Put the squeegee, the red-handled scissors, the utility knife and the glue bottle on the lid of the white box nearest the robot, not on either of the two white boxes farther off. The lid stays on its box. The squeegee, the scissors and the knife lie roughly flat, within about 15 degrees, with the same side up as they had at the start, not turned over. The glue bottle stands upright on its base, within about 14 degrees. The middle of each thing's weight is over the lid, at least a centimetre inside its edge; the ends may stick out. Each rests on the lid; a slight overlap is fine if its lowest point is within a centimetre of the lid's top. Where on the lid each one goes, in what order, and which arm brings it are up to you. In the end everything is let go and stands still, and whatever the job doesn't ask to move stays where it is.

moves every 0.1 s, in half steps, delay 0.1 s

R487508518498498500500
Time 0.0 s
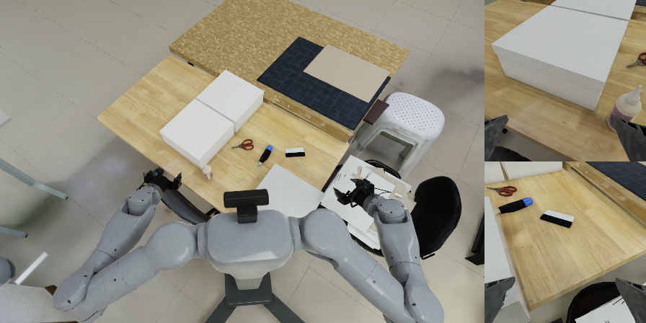C563 R599778365465559573590498544082e605709249 L423777380518557580598499479083e391714257

R477516537496496497500
R455530564483476490500
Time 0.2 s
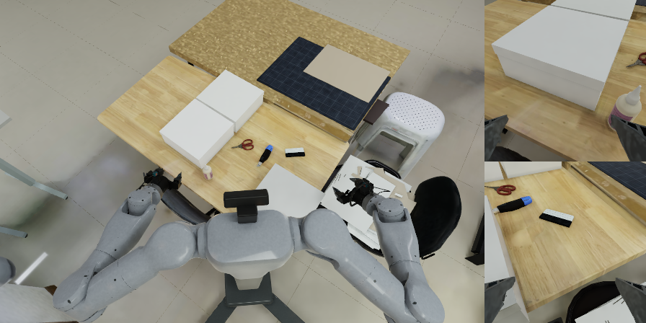C563 R597779368466561572590498544082e608710253 L423777380518557580598499479083e391714257

R440540583470460482500
R434538598466444471500
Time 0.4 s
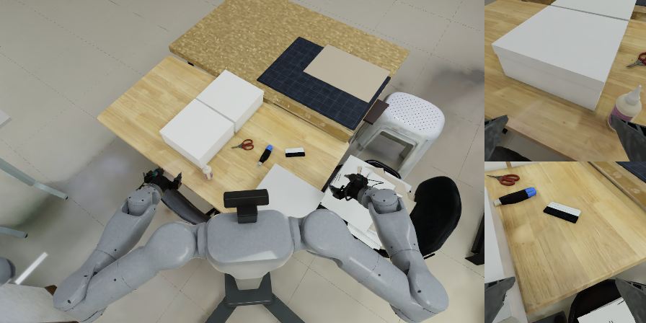C563 R592784375461570560584499555082e615709266 L423777380518557580598499479083e391714257

R434536596462438465500
R436534598465438459500
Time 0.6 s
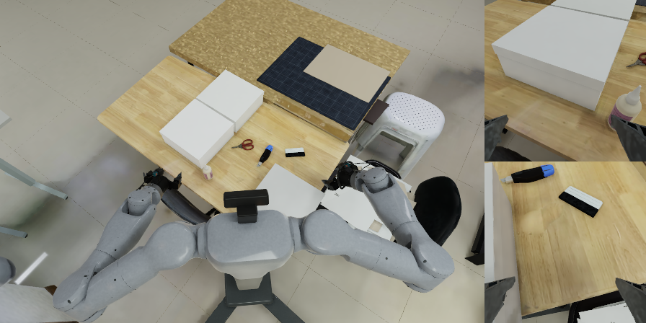C563 R587789384460582540570499571082e621706286 L423777380518557580598499479083e391714257

R434534598468436455500
R434536598474436452495
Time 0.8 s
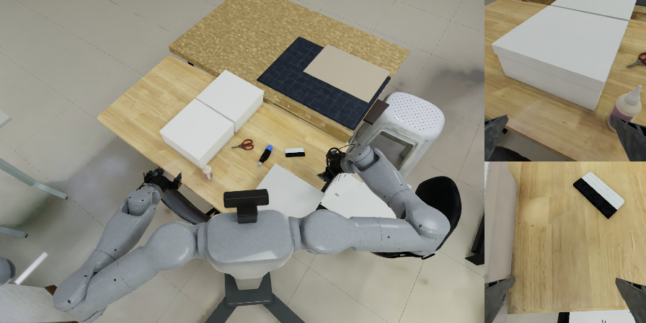C563 R581792393467592522553499585082e620702310 L423777380518557580598499479083e391714257

R434540596477438450495
R433542592481440447500
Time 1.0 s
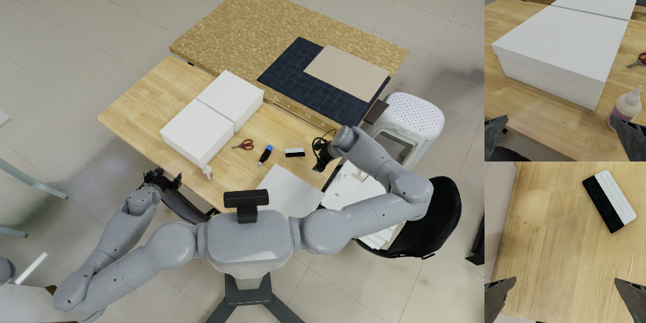C563 R576796402480598508534499594078e612699331 L423777380518557580598499479083e391714257

R435542592487438446500
R431544591492446453500
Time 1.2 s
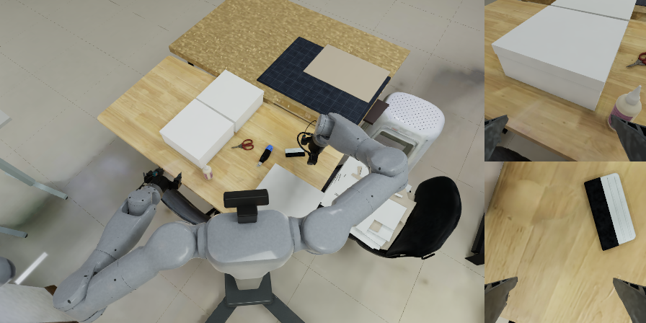C563 R571800411498600501513499599078e599698348 L423777380518557580598499479083e391714257

R431544591496456459500
R444536567497474475500
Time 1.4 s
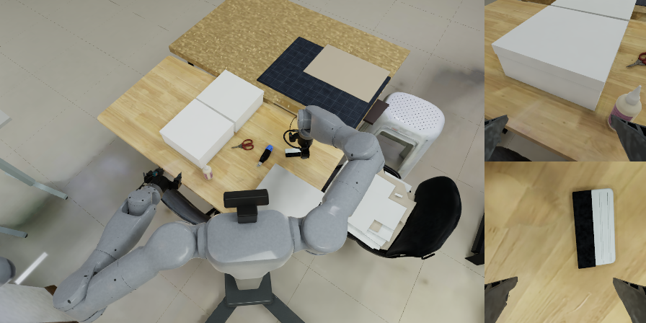C563 R566804421513599500498500600078e585700359 L423777380518557580598499479083e391714257

R459526545499488490500
R483514520
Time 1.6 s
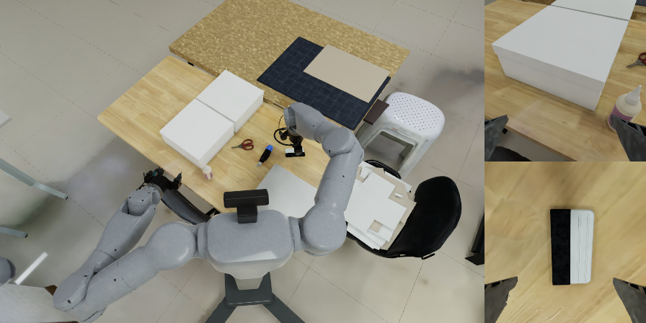C563 R561807426517599501493500600078e576703363 L423777380518557580598499479083e391714257

R493506505
hold
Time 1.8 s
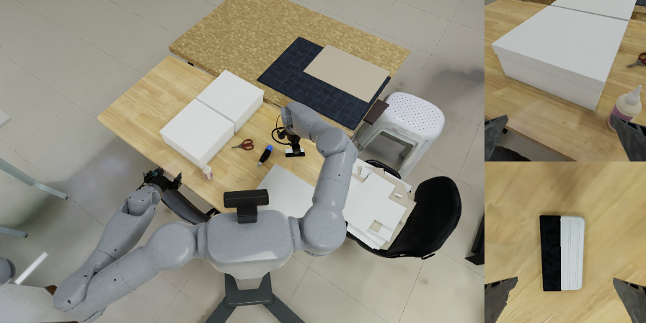C563 R560807427517599501493500600078e574705364 L423777380518557580598499479083e391714257

hold
hold
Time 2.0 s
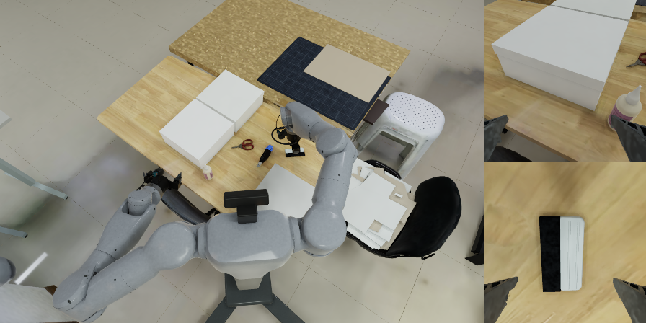C563 R560807427517599501493500600078e574705364 L423777380518557580598499479083e391714257

hold
R503526496
R505550495
R505560493
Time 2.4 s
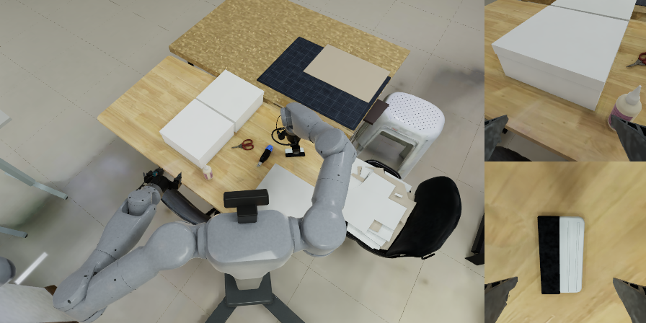C563 R561812426517598501493500600078e573708364 L423777380518557580598499479083e391714257

R505556495
R505540497
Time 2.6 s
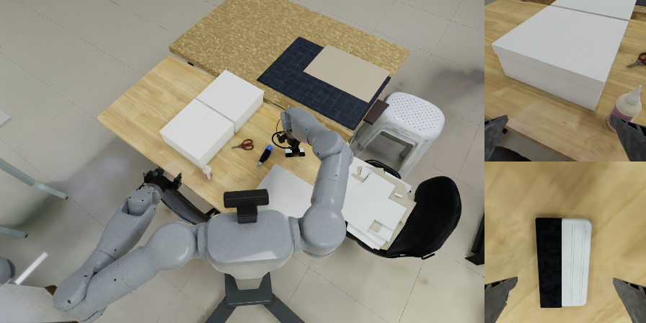C563 R562817426518598501492500600078e571711364 L423777380518557580598499479083e391714257

R500526498
R498510502502500502460
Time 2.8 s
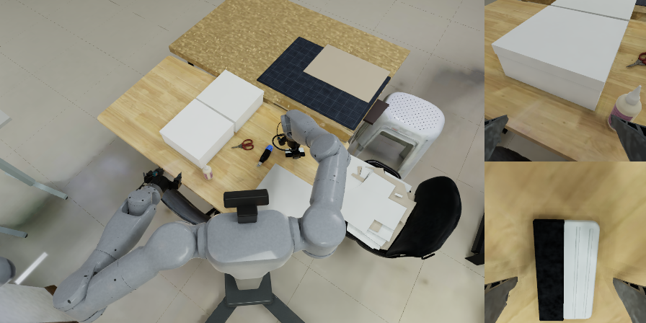C563 R563820426518598500492501600078e570713364 L423777380518557580598499479083e391714257

R496504501502500502460
R497502495500500500460
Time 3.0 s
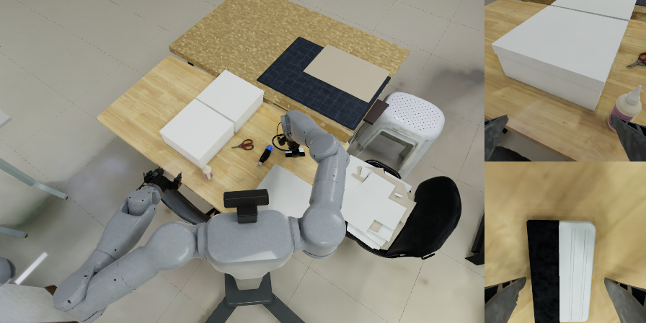C563 R562820427517598502492500600048e570714364 L423777380518557580598499479083e391714257

R499502496498500500460
R499502496498500502460
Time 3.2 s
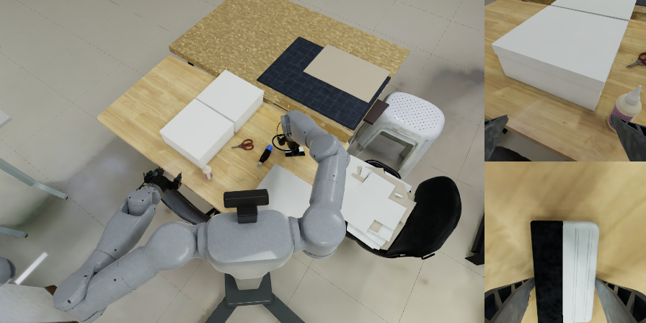C563 R562820426517598501492500600048e570714364 L423777380518557580598499479083e391714257

R498502498500500500460
hold
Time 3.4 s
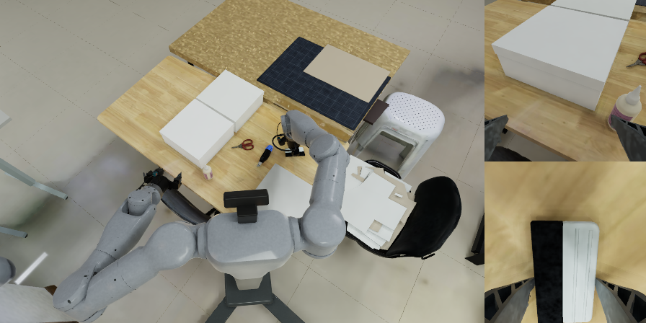C563 R562820426517598501492500600048e570714364 L423777380518557580598499479083e391714257

hold
hold
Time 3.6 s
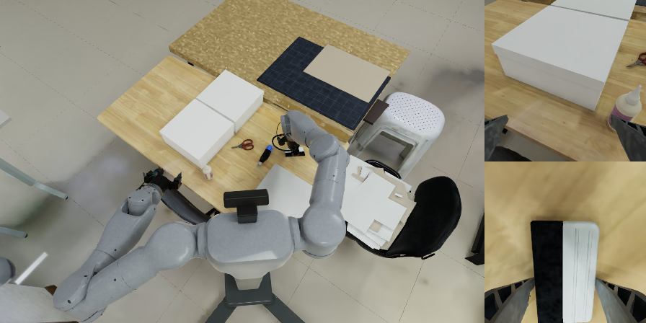C563 R562820426518598501492500600048e570714364 L423777380518557580598499479083e391714257

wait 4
R498480498
R498458498
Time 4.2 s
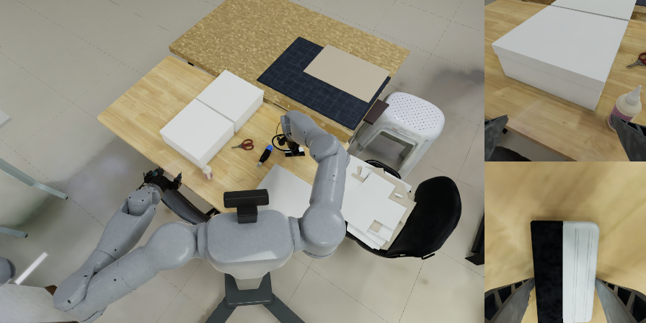C563 R561820425517598501492501600048e571712364 L423777380518557580598499479083e391714257

R500416498
R501388494502498500490
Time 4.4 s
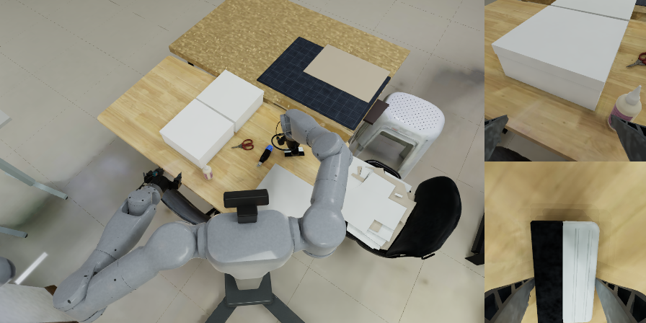C563 R561813424517598500492501600048e574707363 L423777380518557580598499479083e391714257

R489380476502492500490
R481384459502490500490
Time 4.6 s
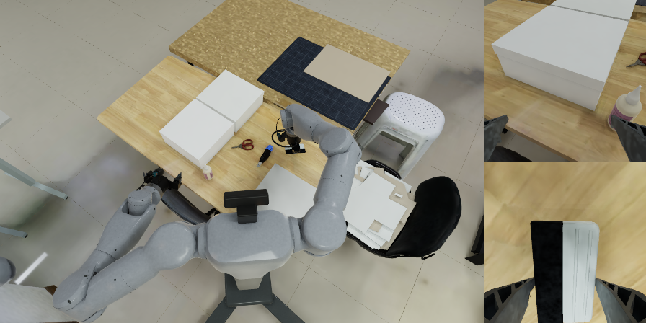C563 R560802422518598501489501599048e579699362 L423777380518557580598499479083e391714257

R467408431502488502490
R461428414502488500490
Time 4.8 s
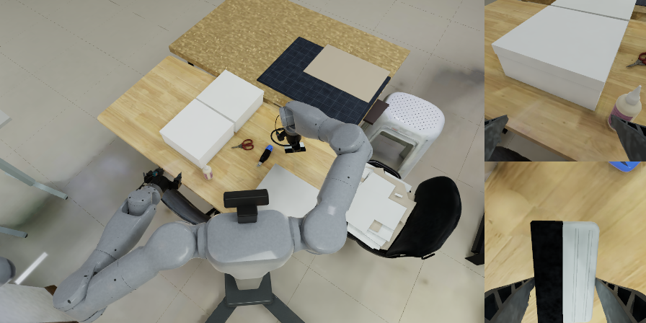C563 R556792415517599502485501599048e584691359 L423777380518557580598499479083e391714257

R454460395502488500490
R450478392502486500490
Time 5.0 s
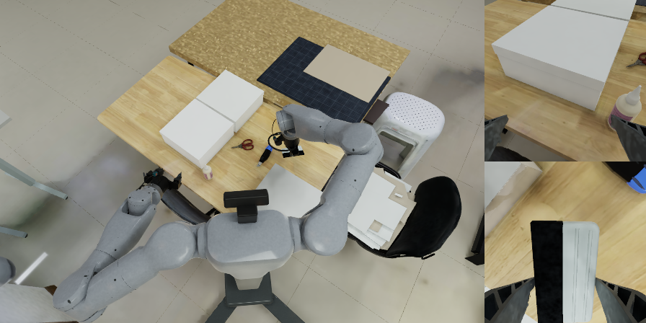C563 R552788404517598503481500598048e588687355 L423777380518557580598499479083e391714257

R447494386500486502490
R447500388500488502490
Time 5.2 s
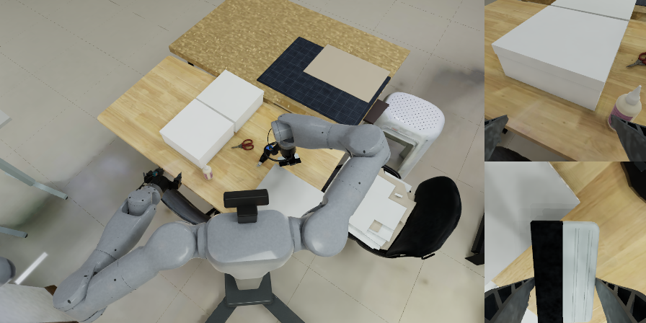C563 R547788393517598504477500597048e591685353 L423777380518557580598499479083e391714257

R453508403500490502490
R461514420500494502490
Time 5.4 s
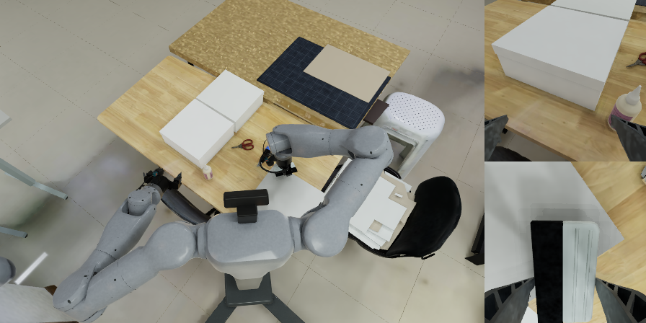C563 R542788382517598505473500596048e592686353 L423777380518557580598499479083e391714257

R476524452
R489528478e486506512
